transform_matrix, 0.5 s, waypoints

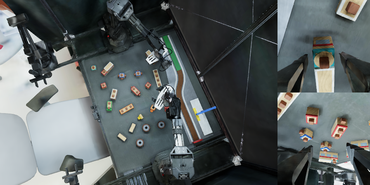R 77 -17 149, -20 43 -88, -80 -59 -11, 47. L 182 217 48, 0 1 -100, -95 -30 0, 46. Camera -107 -197 1349, 8 18 -98, 93 -37 1
right matrix: 0.569 -0.798 -0.198 0.077 -0.683 -0.593 0.427 -0.017 -0.458 -0.107 -0.882 0.149; gripper: 0.047
left matrix: 0.300 -0.954 0.000 0.182 -0.954 -0.300 0.006 0.217 -0.006 -0.002 -1.000 0.048; gripper: 0.046

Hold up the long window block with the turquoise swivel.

right matrix: 0.569 -0.798 -0.199 0.077 -0.683 -0.593 0.427 -0.018 -0.458 -0.107 -0.882 0.149
left matrix: 0.268 -0.963 -0.013 0.169 -0.963 -0.268 -0.011 0.225 0.007 0.015 -1.000 0.126; gripper: 0.047
